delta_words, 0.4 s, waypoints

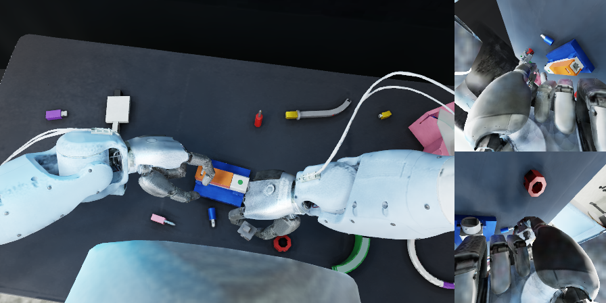R 46 724 92, -16 96 -24, 80 -2 -60, 19, tips -51 -80 195, -47 -104 196, -27 -76 98, -7 -80 92, 11 -87 83. L -51 680 162, 56 70 -45, 50 15 86, 20, tips -45 82 195, -45 109 195, -22 76 100, -3 78 94, 16 85 83. Camera 773, 0 94 33, 100 0 0

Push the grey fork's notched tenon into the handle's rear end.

R left 1 up 38 tipnear 19 cw 29 tipleft 1 close 19i500500500 L right 0 tipaway 0 open 2t500500500
